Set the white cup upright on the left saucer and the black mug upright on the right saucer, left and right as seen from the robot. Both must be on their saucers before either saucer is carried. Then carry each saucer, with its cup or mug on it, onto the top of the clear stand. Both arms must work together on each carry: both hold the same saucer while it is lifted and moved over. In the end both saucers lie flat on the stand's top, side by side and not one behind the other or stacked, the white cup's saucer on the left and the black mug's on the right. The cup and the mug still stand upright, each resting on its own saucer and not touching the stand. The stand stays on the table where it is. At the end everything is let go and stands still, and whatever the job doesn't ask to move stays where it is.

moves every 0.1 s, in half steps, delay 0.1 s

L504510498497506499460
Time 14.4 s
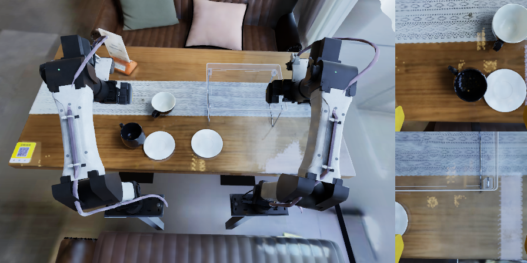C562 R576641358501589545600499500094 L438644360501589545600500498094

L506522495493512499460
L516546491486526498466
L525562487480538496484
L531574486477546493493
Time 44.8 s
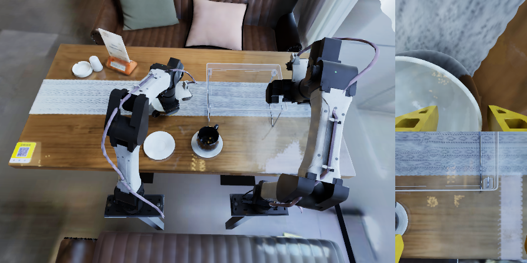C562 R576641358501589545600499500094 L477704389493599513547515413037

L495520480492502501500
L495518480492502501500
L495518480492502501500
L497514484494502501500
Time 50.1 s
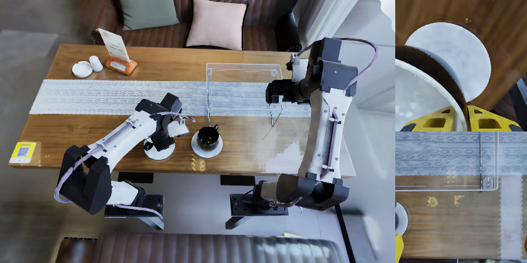C562 R576641358501589545600499500094 L475694342495599511546512412007

L497498488500496504494
L496498491498496505494
L497498493498498505494
L498498495498498505494
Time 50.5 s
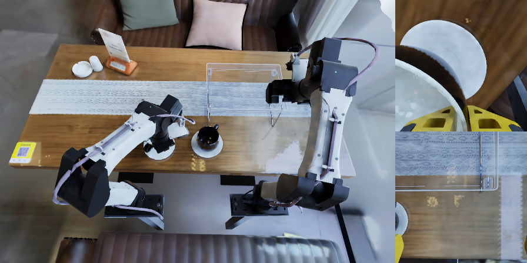C562 R576641358501589545600499500094 L475694340495599512546512412007

L498498495498498505494
hold
hold
L500496504
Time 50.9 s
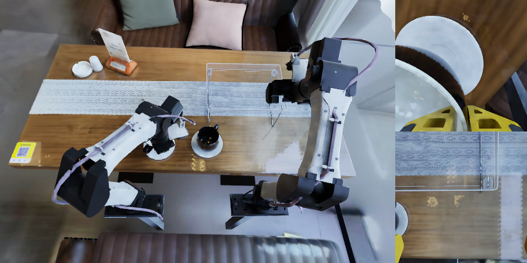C562 R576641358501589545600499500094 L474694339494599510547512412007

L500498504
L502498505
L502498505
L502498505
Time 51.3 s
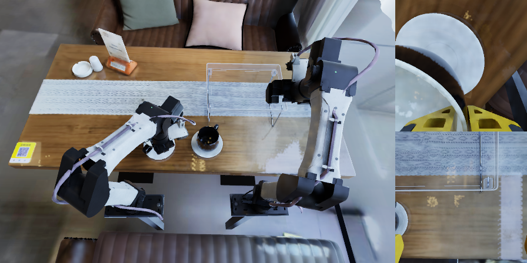C562 R576641358501589545600499500094 L474694339493599510547513413007

L502496505
L502496505
L502496504
hold
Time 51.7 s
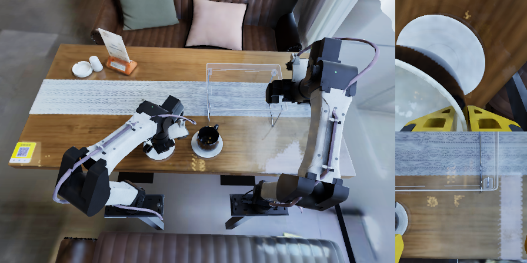C562 R576641358501589545600499500094 L474694339493599510547513413007

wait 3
L501514502
L500528504
L498526501
L496536495
L491542489
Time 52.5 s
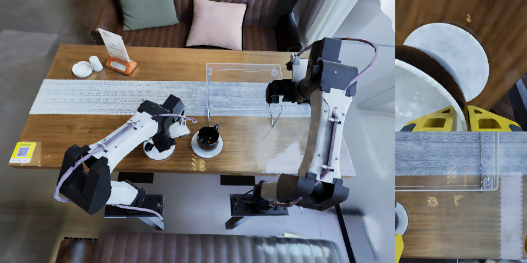C562 R576641358501589545600499500094 L476695341494599512547514413007

L491544489
L490540487495500504494
L490536487
L490536487
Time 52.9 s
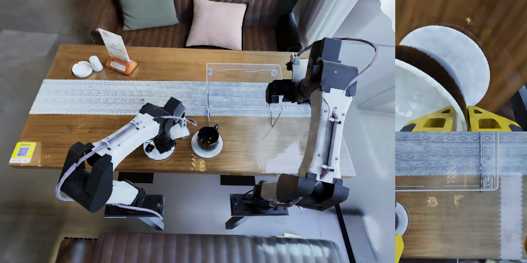C562 R576641358501589545600499500094 L476699342494599512547514413007

L490536487
L490536487
L489530485
L489526485
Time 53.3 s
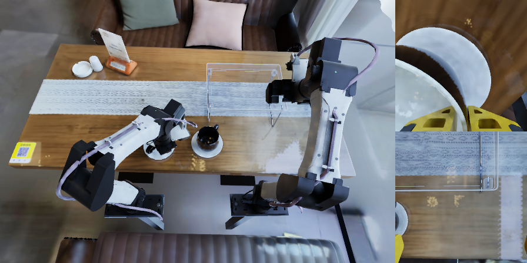C562 R576641358501589545600499500094 L476701342493599512547514413007

L490522487
L490520487
L490520487
L490520487
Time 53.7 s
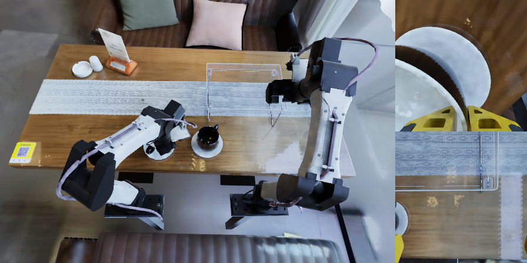C562 R576641358501589545600499500094 L475702341493599512547514413007

L491514491
L496508495
L499504498
hold
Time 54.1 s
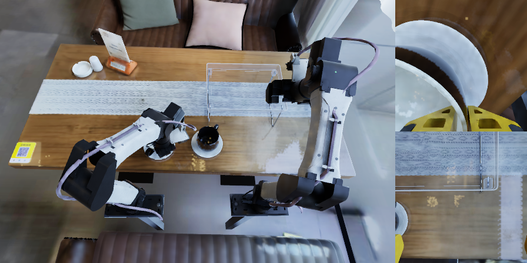C562 R576641358501589545600499500094 L474704340492599511547513413007

hold
hold
hold
R495510498502502504460 L500500500500500500532
R491520495503502507460 L500500500500500500532
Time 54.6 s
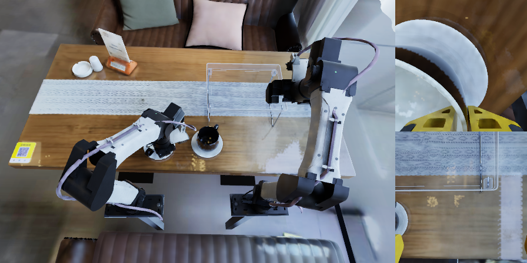C562 R576641358501589545600499500084 L474704340492599511547513413012

R479542488507506516460 L499500498499500498520
R469554481512508526460
R462562473510508533472 L503492497
R458566471510508537491 L503482497
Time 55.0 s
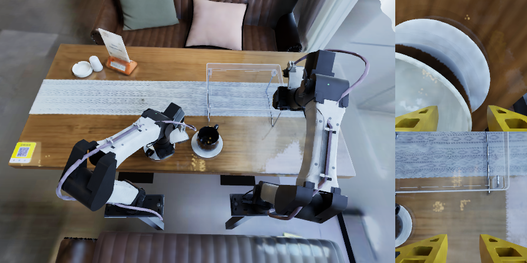C562 R574648357496587549600505499020 L474704340491599511547514413037

R458570471507506541500 L504458498
R456570470506504543500 L505432502
R455568472503502545500 L518424510510506493500
R454566470501498546500 L525430511516512493500
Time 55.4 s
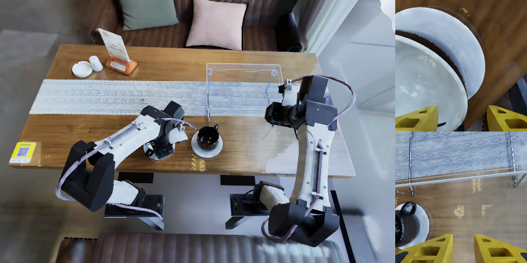C562 R569660352483583553597523496015 L473700339490599508547512412037

R453564473497496547500 L533458500522522495500
R451564474495494546500 L542480496528530498500
R448564477493492547500 L543496489532534499500
R448564477490490546500 L536512482530534504500
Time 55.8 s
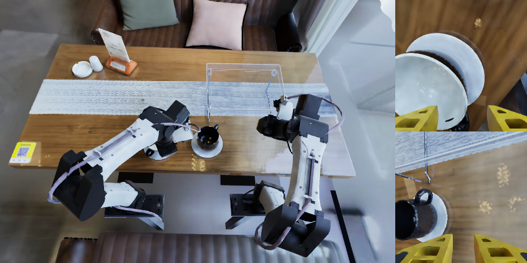C562 R563672347465579550590543496015 L480694339495597522536522410037

R450562481487490545500 L533516481531534506500
R451564483485490544500 L533516485531534506500
R450566487481490541500 L533516485533534505477
R451566489479490540500 L531514486534534507477
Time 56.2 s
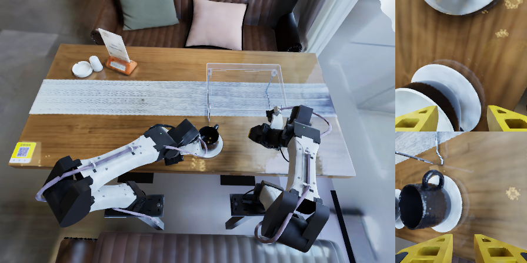C562 R556684345447574542579560494015 L488697336502592539518538409031

R450566492476490539500 L530514484534534507489
R448568491474490540500 L529514487534534507500
R446568492474490536500 L530514489535534509500
R447566493474490534500 L530514489535534509500
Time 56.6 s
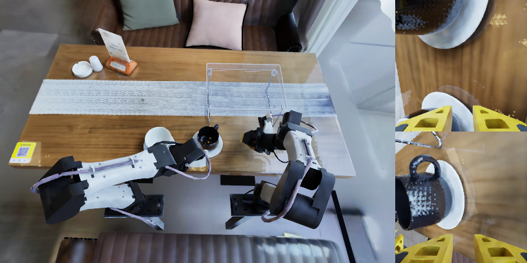C562 R551697345433568530568572489015 L495701333512584554500554416015

R449560494477492528500 L532514488536536508500
R453558493482496523500 L529516487535534510500
R465536490488498517500 L512510492525524511500
R472522486489500514500 L513514494525522513500
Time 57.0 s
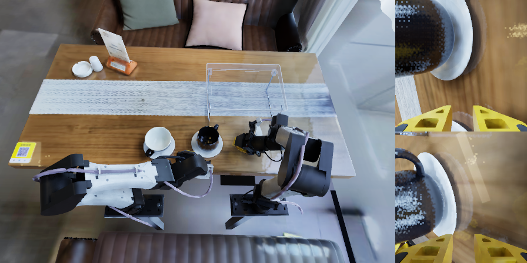C562 R545708346425563521561578485015 L503703331525573564485568428015

R479514492493500510500 L521516493528526509500
R481510491495500509500 L516516491523522512500
R485506487494500507500 L503524497516516515500
R488502488494500507500 L504522505511510510500
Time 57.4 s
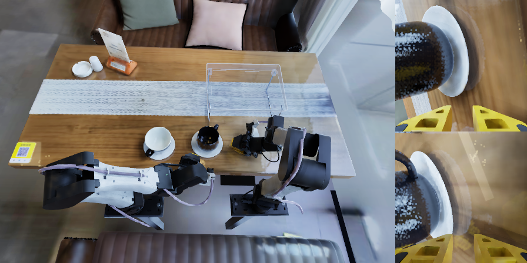C562 R543710346424562520560579483015 L507705330532565569477576439015

R489502490496500506500 L504524505509510509500
R489500490496498506500 L501524502507508510500
R489500490496498506500 L501518502506506508500
R491500491 L497518503505504506500
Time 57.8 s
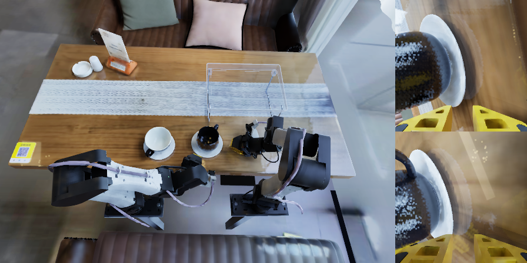C562 R542710346424561520559579483015 L509708330534562570473578444015

R494502492 L498518505502502505500
R496502495 L496522506501502506500
L496518506
L494512505
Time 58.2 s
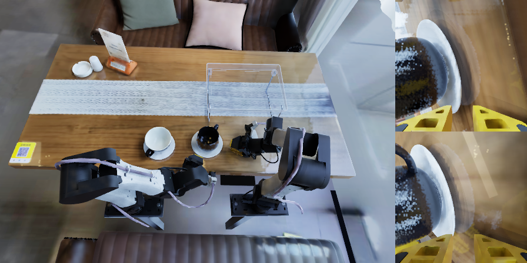C562 R542710345422560519557580482015 L510710331535561571472579446015

L494508501
L497506499
L497508499
L497506499
L497506499
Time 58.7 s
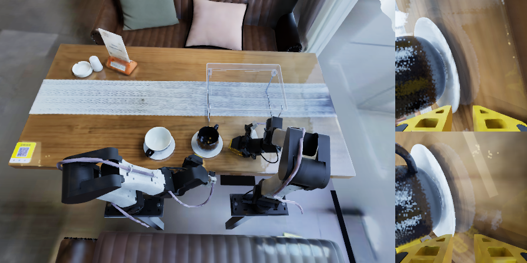C562 R541710345422560519557580482015 L509711331534561571471579446015

L497504499
L497504499
hold
hold
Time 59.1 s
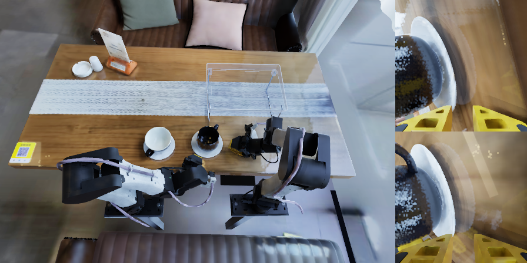C562 R541710345422560519557580482015 L509712331534562571470578446015

hold
R498504501 L502504504
R494508501 L502508505
R488516503 L502516510
R486520502 L501520513
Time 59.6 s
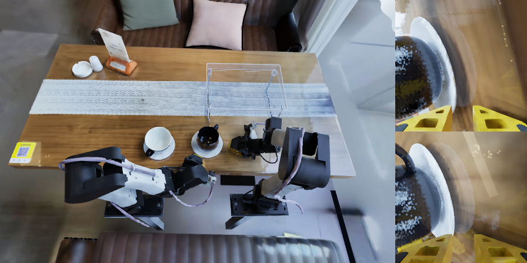C562 R541711345422560519557580483015 L509712332535562571471579446015

R481518502 L503518516
R479512503 L506514517
R478506505 L511506519
R480506505495504498500 L513504518
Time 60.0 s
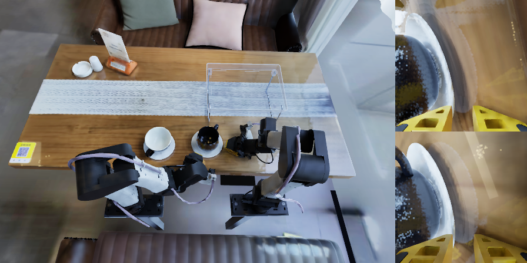C562 R537713346421559519557581485015 L510715335534561571472579446015

R486508502494506496500 L514504516
R490506502494506496500 L515502513
R492506501494506496500 L517502512
R490506502496504495500 L517500514
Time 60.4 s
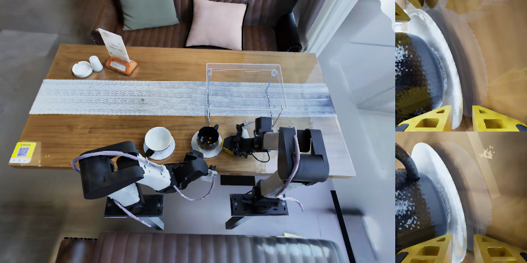C562 R533713347421558519556581484015 L510715338533561572472579446014

R493506503498504495500 L517500512
R495504502497504493500 L515498509
R501504502498504495500 L513498505
R503504501499504494500 L512498503
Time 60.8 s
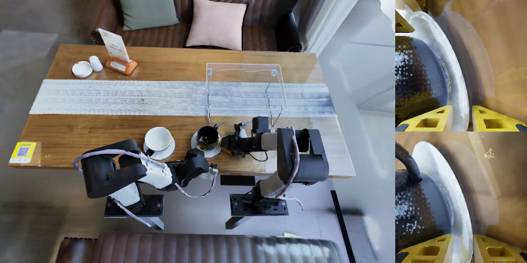C562 R531713347421558518556581483015 L511715340533562571471579446014

R503504503499504494500 L512498503
R503504503499502494500 L512498503
R505504502 L512498503
R505504502 L510498502
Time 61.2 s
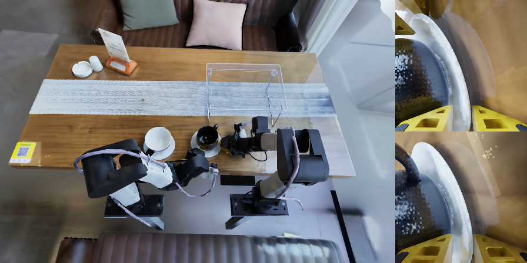C562 R531713347421559518556581483015 L511715340534562571471579446014

R503504503 L506498499
R503504503 L506498499
R505504502 L506498499
R504502500 L504498500
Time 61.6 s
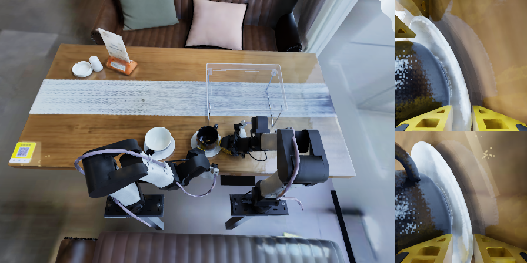C562 R531713347422559518557580483015 L512715340533562571470578446014

R503502501 L504498500
hold
hold
hold
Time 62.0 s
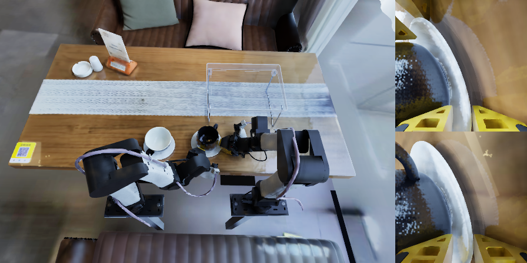C562 R531713347422560518557580483015 L512715340534562571470578445014

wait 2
R503500501500502500486 L502498499500498500486
R503500501500502500486 L500498500500498500486
R498496501502500504495 L502494504504496498494
R498496501502500504495 L500494504504496498495
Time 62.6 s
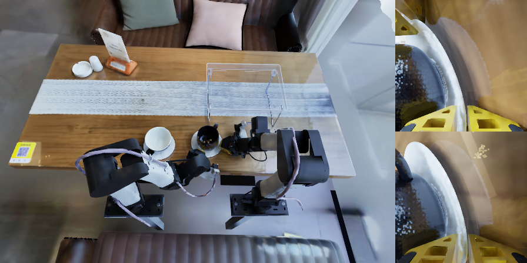C562 R532714347423562519559579482006 L512715340534563570469577445006

R498496501502500504495 L500494504504496498495
R498496501 L500494504
R496496500 L500494504
R496496500 L500494504
R497496499 L499494503
R497496499 L499496503
R497496499 L499496503
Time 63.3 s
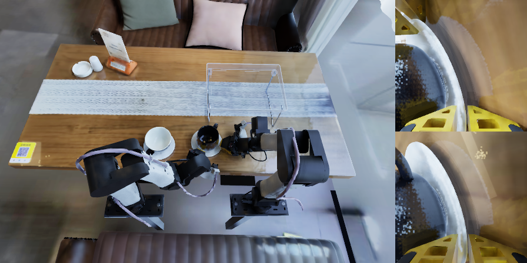C562 R532714347423561519559579482007 L512715340533563570469578445006

R497496499 L499496503
R497498499
R497498499
R497498499
hold
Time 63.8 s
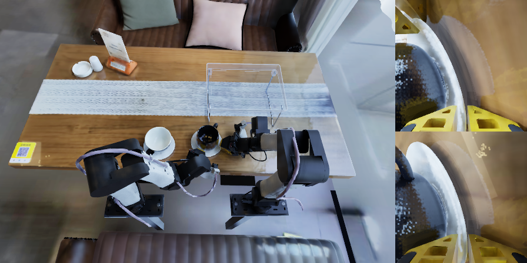C562 R532714347423561519558579482006 L512715340533563571470578445006

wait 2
R499494498 L501494502
R499490498 L501488502
R505474496500502500495 L505472498
R508460494502504499495 L509458496502504499495
R517440490506508499495 L518442492502508499495
R524432485507510501495 L526432488504512498495
R531424482509512500495 L534424487504518498495
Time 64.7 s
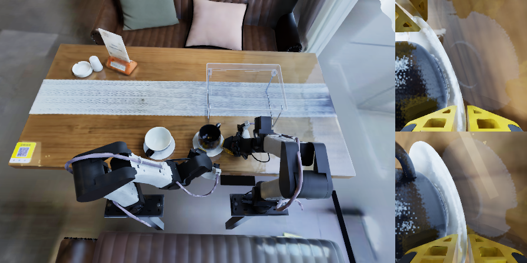C562 R534708344424562521558578477006 L514709338535563569469578445006

R532422483511512500495 L535424486504520500495
R534416487513512499495 L537420490504520500495
R535410495517512499495 L537414494507520501495
R536406501519510498495 L539410500507522501496
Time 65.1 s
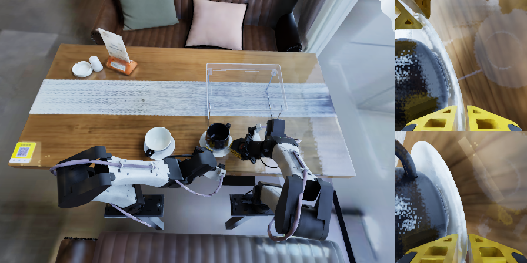C562 R540698338427563528554577466006 L519699334542564565464577447005

R537404503520510495495 L540410502506524499496
R538402507520512495495 L545410506506528499496
R543400512522512495495 L546408510504530500496
R544402520521514493495 L550410519504532500496
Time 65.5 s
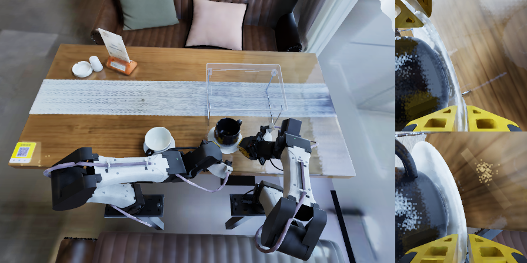C562 R546687335431562536548577459006 L525687334547564561459577451005

R545406526521514493495 L553414524504534498496
R547414531519514489495 L555426534502536499496
R550422537517516488495 L557434538502538499496
R548434544513514490495 L557444544502538499496
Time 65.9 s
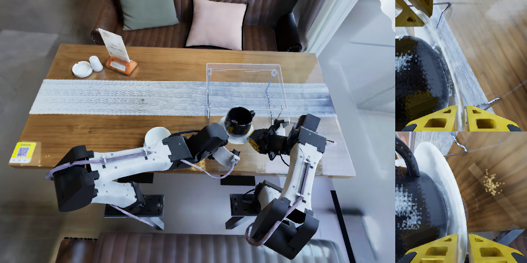C562 R553674338436561547542579456006 L532675340555563556454578457005

R546442549511514491495 L555452550500536500496
R545452556508512490495 L555462554500534500496
R545456561508512490495 L555466559502534499496
R545462565509510487495 L554474561502532499496
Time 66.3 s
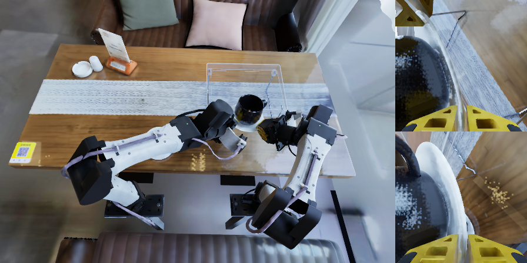C562 R560668346441560554536579451006 L540669350560563549449577462005

R544468568509510487495 L552480562502532499496
R543474571508508488495 L550486563501530497496
R541478571508506488495 L549490564501528497496
R538482575507504486495 L547494564501526497496
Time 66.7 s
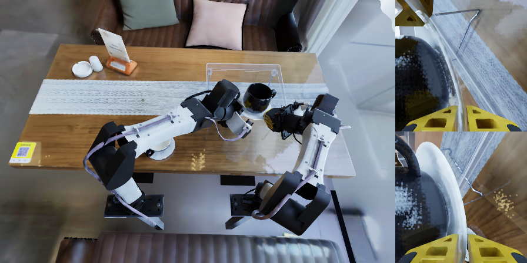C562 R567667357446560559532579448006 L547668362564564543446577466005

R538484575507504486495 L546496567501524497496
R539486577509504485495 L546498567503524497496
R539488577509502485495 L546500567503522497496
R537492578509500485495 L545504565503520497496
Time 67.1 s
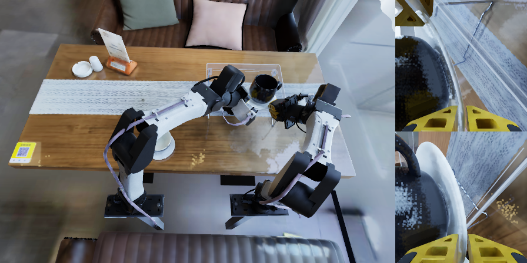C562 R574669368449561561529579446006 L554669375566564539444577469005

R535492577509498485495 L541504562503520497496
R523488555509496485495 L530500541504518498496
R520490548509496485495 L526502534504516498496
R517490547511496486495 L523502531505516498496
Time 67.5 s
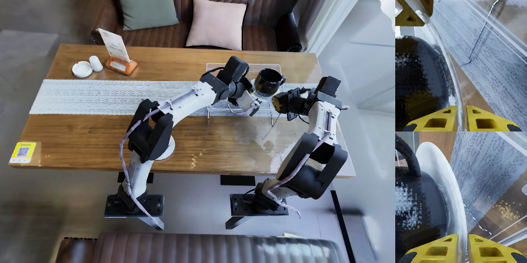C562 R579672377451561562527578444006 L559672384568565536443576470005

R517492547511494486495 L523504531505514498496
R512498536509494485495 L518512520503514497496
R507498530509492485495 L512512512503512497496
R504498524510492484495 L510510508505512496496
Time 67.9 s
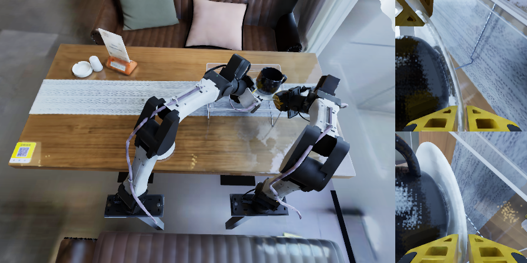C562 R581675381452561563526578444006 L562675389568565535443576470005

R504496523511492486495 L509508505504512498496
R501500517509492487495 L506512499504512498496
R499506513508492488495 L505518498502512499496
R499512512508492488495 L505524496500512500496
